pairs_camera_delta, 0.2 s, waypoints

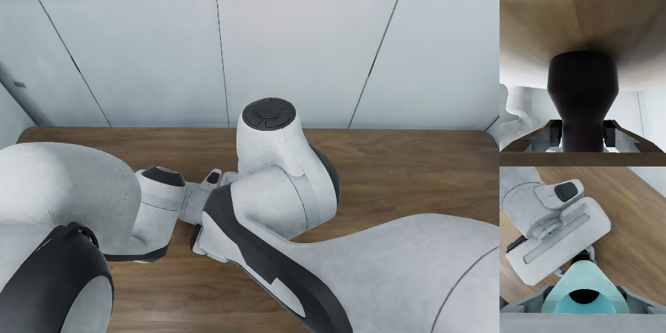R 26 85 653, 1 55 84, 78 -53 34, 63. L 18 127 724, 95 31 0, 26 -81 52, 43. Camera 747, -1 -54 -84

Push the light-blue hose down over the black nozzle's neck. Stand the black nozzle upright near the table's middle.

R: position x=+0 y=+7 z=+7 rotation rx=+1.2 ry=-0.1 rz=+0.4 grip=-10 | L: position x=-2 y=+1 z=+2 rotation rx=-0.2 ry=-0.3 rz=-0.2 grip=-10
